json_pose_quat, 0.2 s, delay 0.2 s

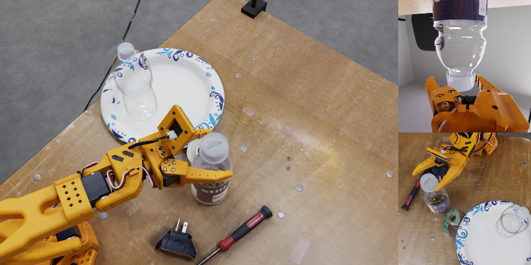R 234 -100 181, 93 -36 -10, 36 93 0, 57. Camera 79 -204 577, 36 29 -89, 64 -77 1
{"arm": {"position": [0.234, -0.100, 0.181], "rotation": [0.659, 0.137, 0.729, -0.124], "gripper": 0.057}}

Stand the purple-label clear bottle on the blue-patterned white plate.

{"arm": {"position": [0.243, -0.106, 0.183], "rotation": [0.659, 0.140, 0.728, -0.127], "gripper": 0.025}}
